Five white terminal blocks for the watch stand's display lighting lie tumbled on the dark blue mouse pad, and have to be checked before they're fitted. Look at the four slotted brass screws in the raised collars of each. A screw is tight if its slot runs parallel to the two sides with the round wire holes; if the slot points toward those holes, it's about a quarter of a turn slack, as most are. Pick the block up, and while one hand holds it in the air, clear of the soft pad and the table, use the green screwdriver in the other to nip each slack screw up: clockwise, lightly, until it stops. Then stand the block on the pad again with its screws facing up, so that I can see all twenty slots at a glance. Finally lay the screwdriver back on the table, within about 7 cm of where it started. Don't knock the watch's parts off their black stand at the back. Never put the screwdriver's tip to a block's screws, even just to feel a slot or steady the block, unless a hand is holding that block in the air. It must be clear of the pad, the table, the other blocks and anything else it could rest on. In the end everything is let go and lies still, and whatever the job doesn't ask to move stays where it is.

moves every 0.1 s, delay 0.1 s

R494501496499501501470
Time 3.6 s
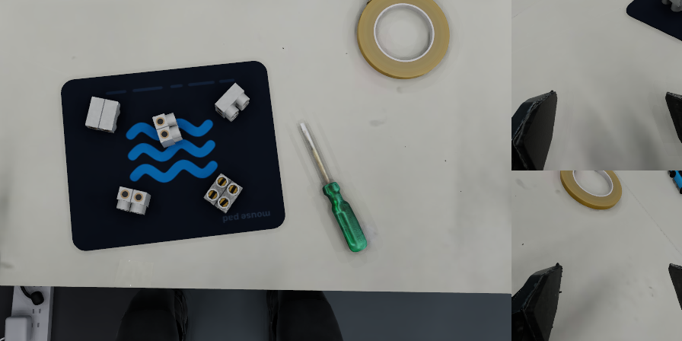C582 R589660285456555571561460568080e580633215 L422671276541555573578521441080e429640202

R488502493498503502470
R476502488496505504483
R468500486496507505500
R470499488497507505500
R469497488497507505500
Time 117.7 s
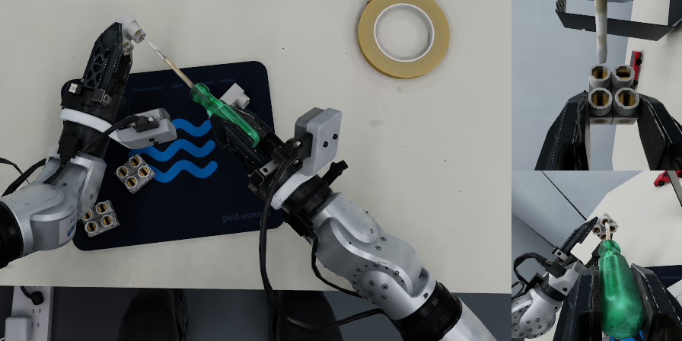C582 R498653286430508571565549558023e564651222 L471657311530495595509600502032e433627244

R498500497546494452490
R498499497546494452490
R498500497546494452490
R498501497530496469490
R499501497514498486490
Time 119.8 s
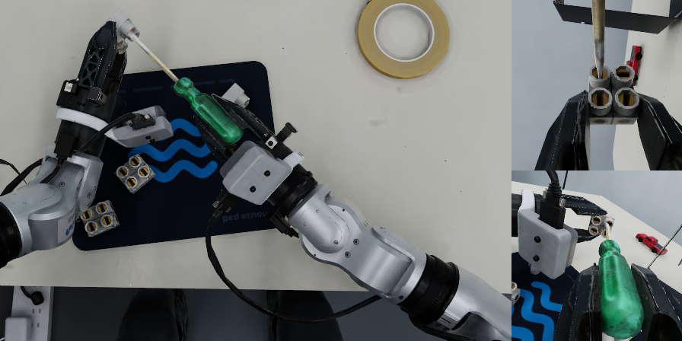C582 R494653288430507571568480570023e564649229 L470658311529496596508600502032e432627244

R501501502461504540490 L502500499
R501501502460504541490 L503499499
R501501501460504541490 L503499499
R501501501460504541490 L502500500
R500501501460504541490 L502500500
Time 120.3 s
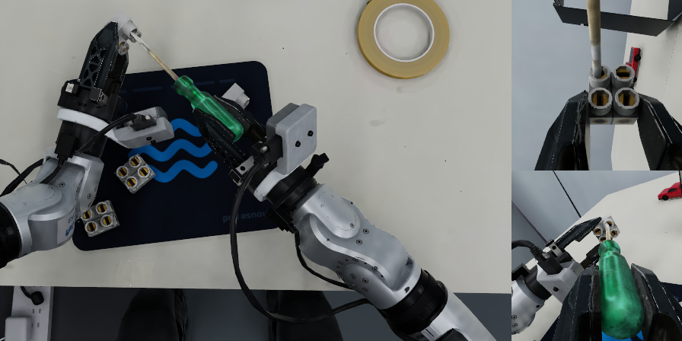C582 R494653289430507572560561552023e559654223 L470658311529496596508600501032e432627244

R500501501460503542490 L502499500
R500501501460503542490
R503500498479501522490 L502500499
R505499495498499502490
R507498492511498489490
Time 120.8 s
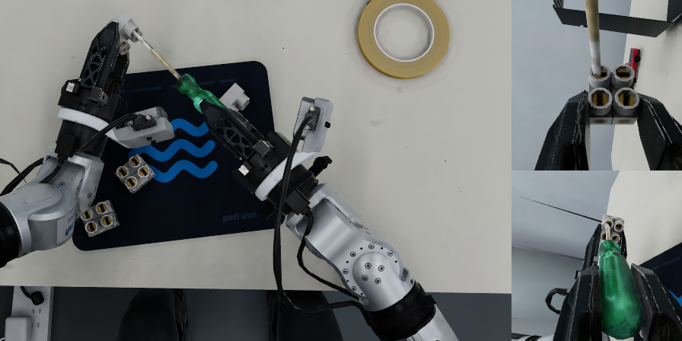C582 R495653289431507572528594518023e555656219 L471658310530496595509600501032e432627244

R506498491515498485490
R500499489515498485490 L495501502501498502490
R495499489513498487490 L492501503500497503490
R493500488511497490490 L493501503500497502490
R492501490510497490490 L495501501
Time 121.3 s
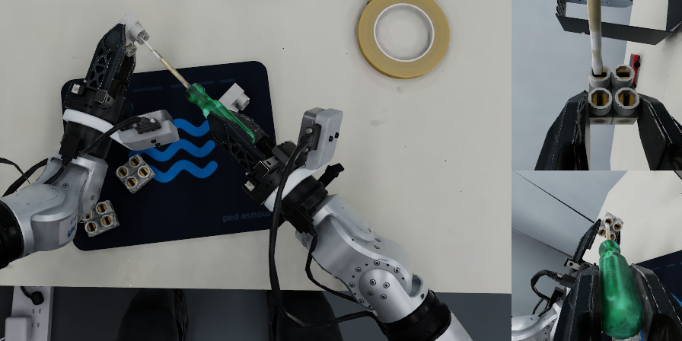C582 R496652286431507572547580537023e559655218 L472658310531495595509600502032e433627244

R492501491510498490490 L497500501
R491500491510498490490 L498500501
R493500493507498493490 L498500501
R495501495517497482490
R497501496529496470490
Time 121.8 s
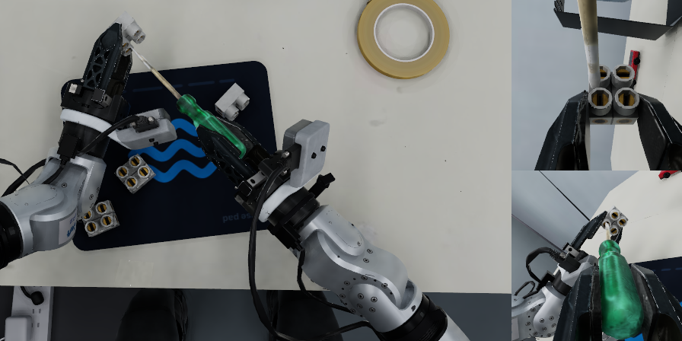C582 R494653283431508572559564550023e560654218 L471658311530496595509600501032e433627244

R497499497538495461490
R496499496539494459490
R496499497539494459490
R497501497539495458490
R498501497539496459490
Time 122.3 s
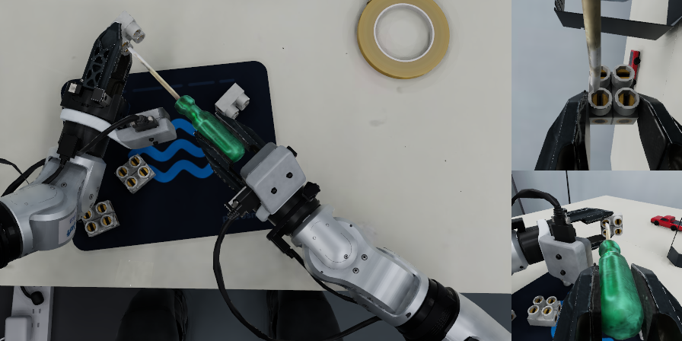C582 R494652283430508571569483570023e565649225 L471658311530496595509600501032e433627244

R499502497539496459490
R499502497525497473490
R500502498512499487490
R500502499502500497490
hold
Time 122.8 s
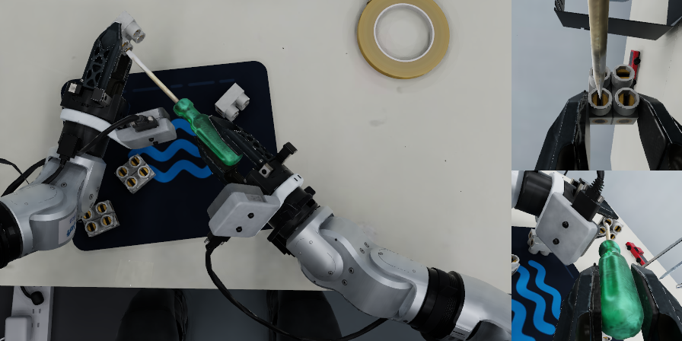C582 R494653283430508570552438559023e568646230 L471658311530496595509600501032e433627244

hold
hold
R499500502
R497500503
R495501504
R495503505
